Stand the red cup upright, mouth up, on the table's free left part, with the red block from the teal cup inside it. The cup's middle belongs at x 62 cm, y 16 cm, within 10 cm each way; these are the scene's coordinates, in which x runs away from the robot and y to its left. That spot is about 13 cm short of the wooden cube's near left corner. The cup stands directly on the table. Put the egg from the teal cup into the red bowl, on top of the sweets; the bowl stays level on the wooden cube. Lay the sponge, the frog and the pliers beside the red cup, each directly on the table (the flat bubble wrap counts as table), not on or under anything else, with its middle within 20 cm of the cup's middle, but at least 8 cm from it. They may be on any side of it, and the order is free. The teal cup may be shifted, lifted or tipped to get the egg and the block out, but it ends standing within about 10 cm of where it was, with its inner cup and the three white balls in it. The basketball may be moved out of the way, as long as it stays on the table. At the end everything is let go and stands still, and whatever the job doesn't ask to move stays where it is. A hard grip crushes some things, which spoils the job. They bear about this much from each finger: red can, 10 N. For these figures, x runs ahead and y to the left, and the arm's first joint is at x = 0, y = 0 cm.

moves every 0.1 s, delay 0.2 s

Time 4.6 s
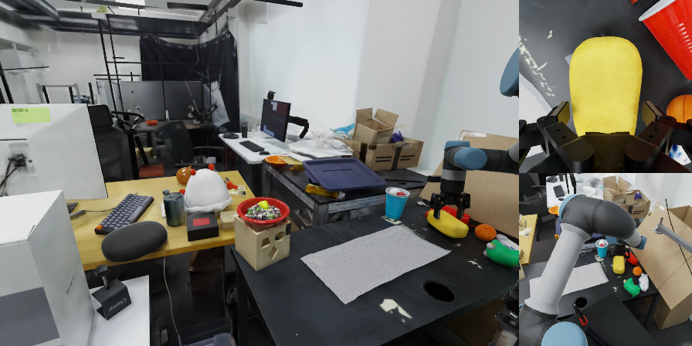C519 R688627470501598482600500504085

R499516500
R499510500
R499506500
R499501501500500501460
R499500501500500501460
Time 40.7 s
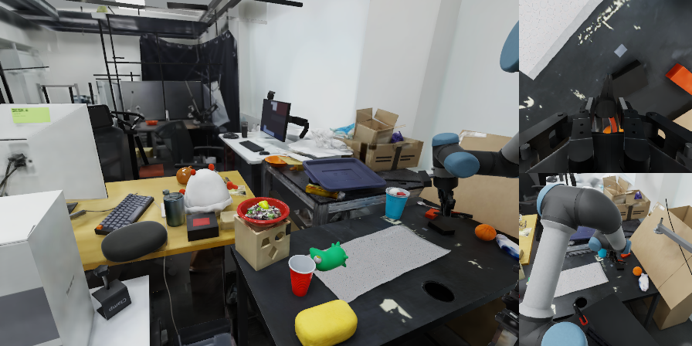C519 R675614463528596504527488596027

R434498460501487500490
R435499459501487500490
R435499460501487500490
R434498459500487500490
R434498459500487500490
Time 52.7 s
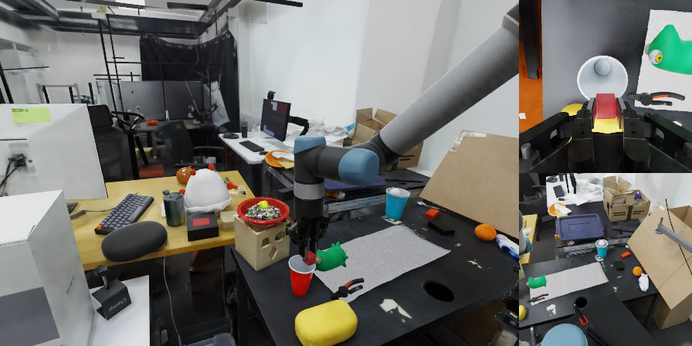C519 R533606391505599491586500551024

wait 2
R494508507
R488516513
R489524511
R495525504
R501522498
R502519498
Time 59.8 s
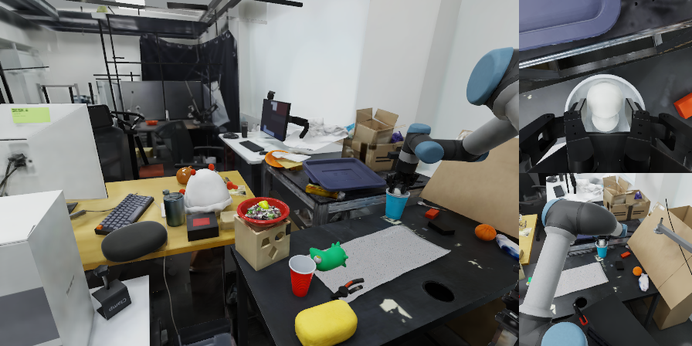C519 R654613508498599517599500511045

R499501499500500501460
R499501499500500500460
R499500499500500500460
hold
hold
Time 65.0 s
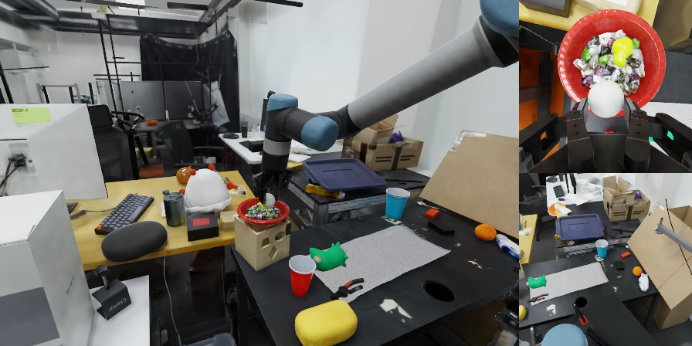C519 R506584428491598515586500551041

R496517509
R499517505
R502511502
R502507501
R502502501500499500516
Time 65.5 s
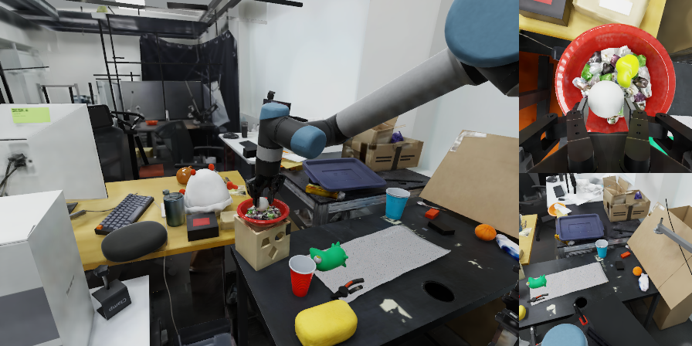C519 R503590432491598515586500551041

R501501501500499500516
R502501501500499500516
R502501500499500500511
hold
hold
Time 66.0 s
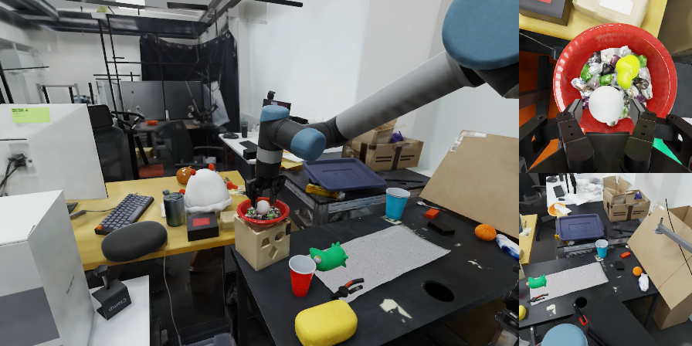C519 R503591432491598515586500551057

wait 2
R500492501
R500485501
R501470499
R503461496
R512452486501500500528
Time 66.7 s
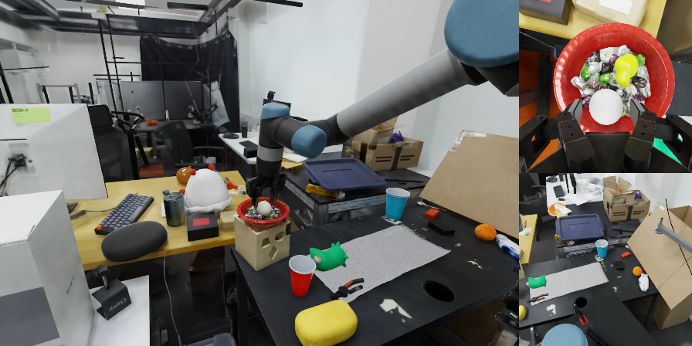C519 R503587432492599514586500551057

R519452477501500500528
R521461475501500500527
R517471479500500501515
R509485488
R504492494
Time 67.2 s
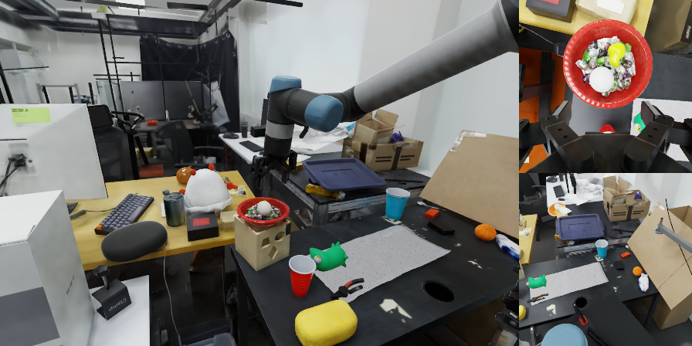C519 R510570424492599515586500551085

R500497499
R500498499
hold
hold
hold
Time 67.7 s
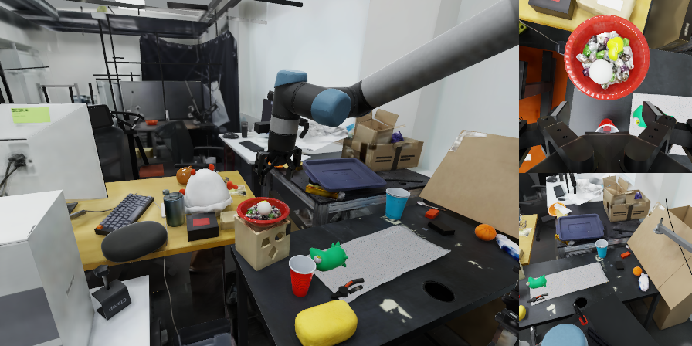C519 R511568423491599515586500551085

hold
hold
hold
hold
hold
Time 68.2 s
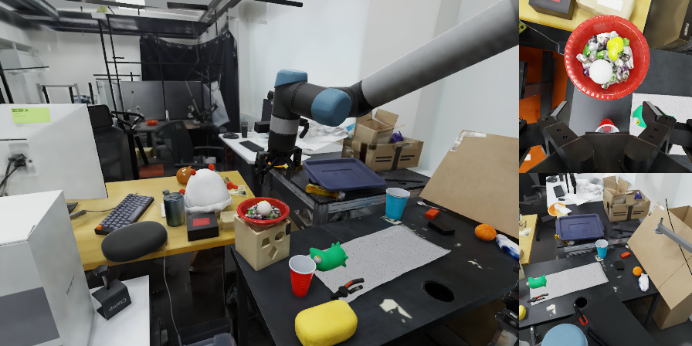C519 R511568423491598515586500551085

hold
hold
hold
hold
hold
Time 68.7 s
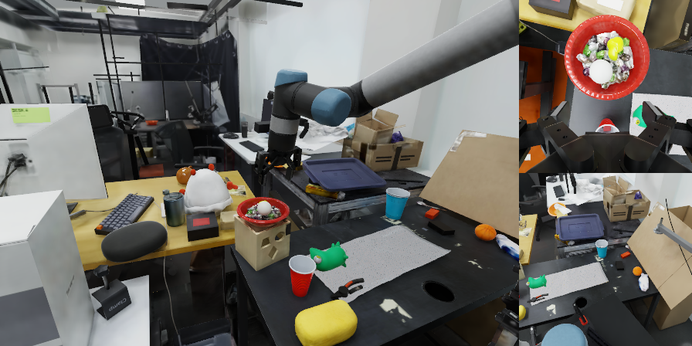C519 R511568423491598515586500551085

done
